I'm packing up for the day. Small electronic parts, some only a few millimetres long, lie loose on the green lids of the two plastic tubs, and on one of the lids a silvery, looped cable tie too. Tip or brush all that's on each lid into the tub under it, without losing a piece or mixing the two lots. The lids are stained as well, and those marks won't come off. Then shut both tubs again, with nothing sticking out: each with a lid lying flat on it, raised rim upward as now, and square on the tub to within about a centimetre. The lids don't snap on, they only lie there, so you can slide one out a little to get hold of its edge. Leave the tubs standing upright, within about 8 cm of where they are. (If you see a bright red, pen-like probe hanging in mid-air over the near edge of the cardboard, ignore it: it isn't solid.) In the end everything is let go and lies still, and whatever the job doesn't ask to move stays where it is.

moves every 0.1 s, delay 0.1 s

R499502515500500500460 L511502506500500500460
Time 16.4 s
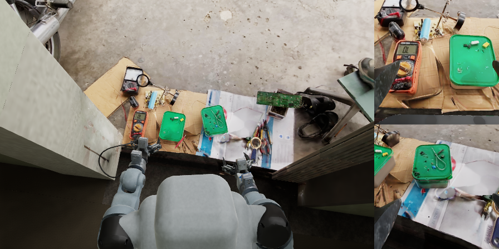C572 R550834321484558580598497521102e585758181 L447834346511558581599498488101e421779198

R499503530501500500460 L522504512501500500460
R498501535502500501460 L527504513501501500460
R498506534501500501460 L526507512500501500460e499509519
R498510535500500501460 L525510513500501500460e497509521
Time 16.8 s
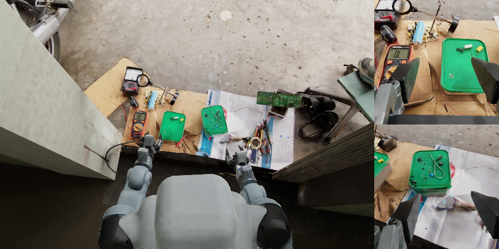C572 R550835332484557580598497521055e584766187 L455836350511557581599498487054e424783202

R498509533501500501468 L524511512501502501469
R498511532501501501483e503521530 L523513512501501501484
R498515532501501501494e503520532 L524516512501500500494
R498514531 L523516511e500507520
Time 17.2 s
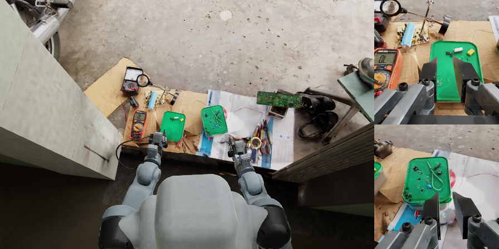C572 R549839345484556581598499520017e584775199 L464840355512556582599500486017e425786209

R499516530 L521518511e495506522
R498519531501500501500 L521519511501502501500
R498519529 L520519510
R498521528501500500500 L520521509501501500500
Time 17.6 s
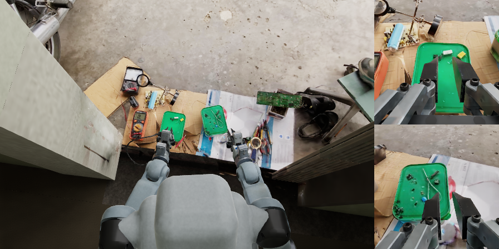C572 R548845357484555582598499520017e582782210 L473847360512555583599500485016e426789216

R498521529502500500500 L519521510e503506520
R499521527e501510529 L518522509501501500500e499505522
R499523526502500501500e501508530 L517522509
R499523526 L516523508502501501500
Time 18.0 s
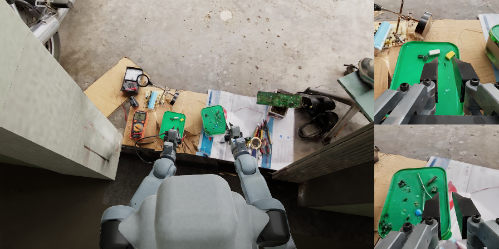C572 R548853369484552584598499520017e581787221 L480855364513553584599499484016e429791223

R499524521501500501500 L515521507
R499515515 L509516504e496502517
R500513511502500500500 L507512504501500500500e491500517
R499511511503500500500 L507510505503502500500
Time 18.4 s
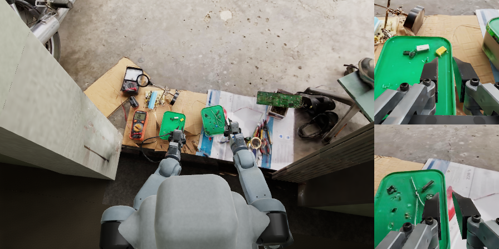C572 R548860376483550585598500520017e579790230 L485862366514552585599500484016e431793229

R498513509502500501500e503501515 L507511503
R499510508502500501500e506500513 L505510502501501500500
R501508506 L506506503502500500500
R500507505501500500500 L505506502e494499512
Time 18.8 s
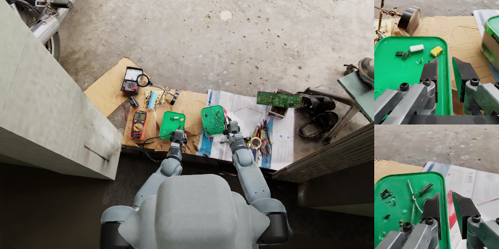C572 R547864380483547587598500520017e579790235 L488865368515549586599500483016e430793233

R500506505 L504505502501500500500e490499514
R498507505501500500500 L504504503502502501500
R499506506502500500500 L503506501
R499504503e506499508 L502504501
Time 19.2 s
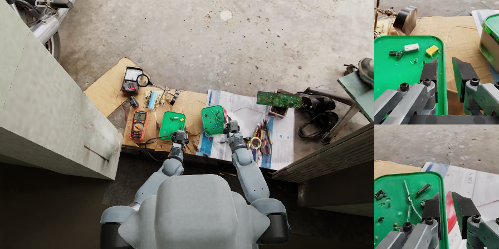C572 R547866382483545588598500519017e579791237 L489867369515548587598501482016e429793237

R500503501e507498505 L503501501
L502499501e496499505
Le495499504
hold
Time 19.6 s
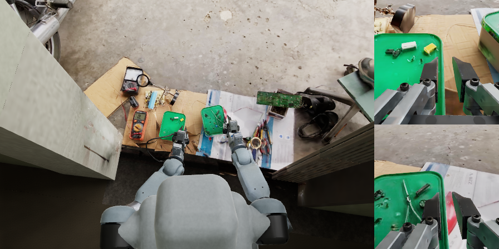C572 R547867383483544588598500519017e580791239 L490868369516548586598500482016e429793238

hold
hold
R500505498 L498505500
R500509497 L498510500
R500511497500499500500 L499513500500500500500
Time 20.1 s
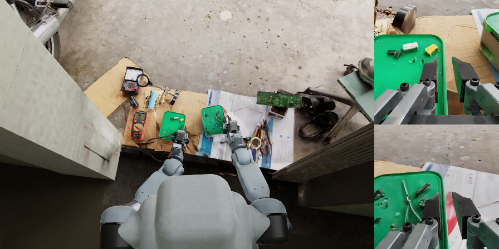C572 R547868383483544588598500519017e580791239 L489869369515547587598501482016e428793239

R500509498 L501510500
R501508498 L501509500e497499509
R499507498 L501507499e495499510
R499507499e505499505 L500506500
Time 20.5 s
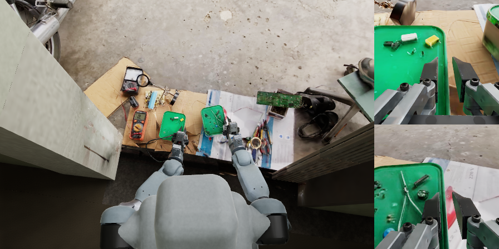C572 R548871382482544588598500520017e579791240 L489873369515547587598500483016e429793241

R499507500e506498507 L500507500
R501505500 L500506500
R501503499499500500490 L503503499500500499491
R501501500500500500490 L503503499500500499491e495499507
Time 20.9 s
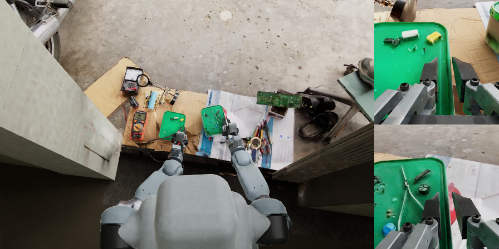C572 R547873382482544588598500520015e580791242 L488874369515547587598501483015e428793243

R501501500500500500487 L503503498499500500488e495498507
R501501500500500500494 L501502498499501501493
L500502498
L499502498
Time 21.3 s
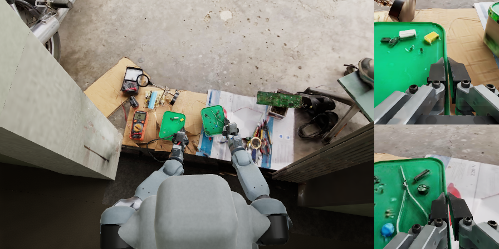C572 R547873382482544588598500520005e580791242 L489874369515547587599500483005e427792244

L500502499
L500502499
L500502498
L500502498
L500502499
L500502499
L500502498
L500502498
L500502499
L500502499
L500502498
L500502498
L500502499
L500502499
R505492500501500495496 L504495499500500496497
R509484501502500491496 L508487499500500491497
R511479501503500489496 L511482497499501488497
R509477502504499489496 L512480497499501488497
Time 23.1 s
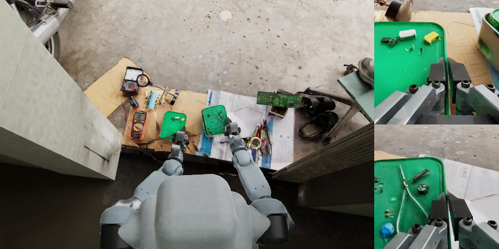C572 R551871382486545588598491520005e583790241 L491872369519546587598492483005e426792243

R509479501503499489496 L513482496499500488497
R509482501503500489496 L514485494498500488497
R507482501504499489496 L512487494498500488497e492498497
R506483500503499489496 L510487495498500489497e491497498
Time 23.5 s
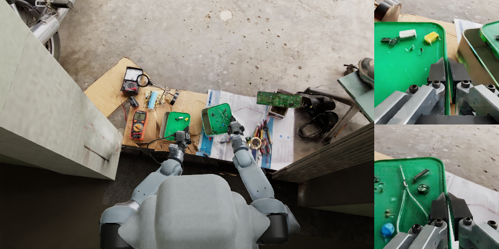C572 R557864382494543590594473519005e587788239 L496865367527544586595474483005e424792240

R506484500503500489496 L511486495499501489497
R504483500503499490496 L512485495499501488497
R501485500503499490496 L505488495498500488497
R500484501504500489496 L502487497498500489497
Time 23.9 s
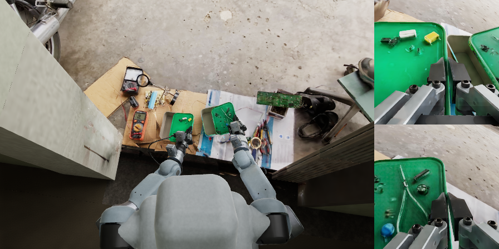C572 R561859381501541591589457519005e589787237 L501860365535541584589458484005e422791238

R496485501503499489496 L501487498498500489497
R496485501503499489496 L501488498498500488497
R495485501503500489496 L499489499498500489497
R493485501503500490496 L497490500498500489497
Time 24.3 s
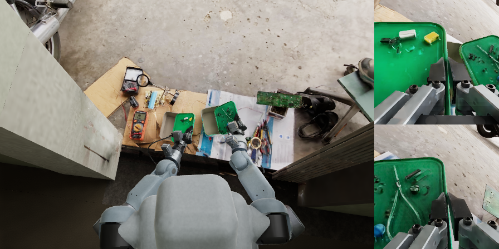C572 R562855381508537592580442517005e590787237 L501855364541537583581443485005e420790236

R490485501504499490496 L497489501498500488497
R491485502504499489496 L496491500498500489497
R489487501503499489496 L494491500498500489497
R487486501503499490496 L492491500498500489497
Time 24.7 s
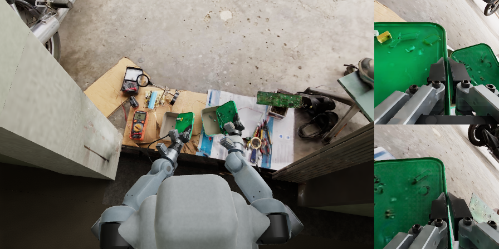C572 R560851381513532594568429515005e589787238 L500851365547532582570429487005e418790234

R486486501503499490496 L491492501498500489497
R487487501504499490496 L491493501498500489497
R486488503504499490496 L490494501498500489497
R486490503503499489496 L489495501498500489497
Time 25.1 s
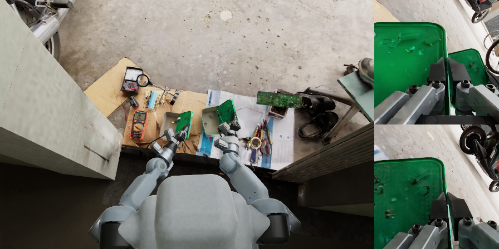C572 R557847380518526595556418513005e587788239 L497847365552526581557418490005e417789233

R485490504503498489496 L489496501498499489497
R485490504503497489496 L489496501498499489497
R486492504503497490496 L490497501498499489497
R485492504503496490496e490504502 L489497502498499489497
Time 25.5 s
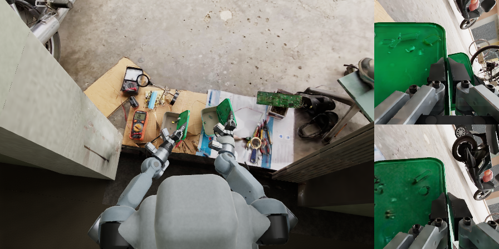C572 R552844381519520596541409511005e585789242 L493844366555519581542410492005e416789232

R484493503504496489496e489504501 L488497501498499489497
R488495501503497490496 L488497501498499488497
R487496500503497490496 L488498502498499488497
R485493500504496490496 L488500502498499489497
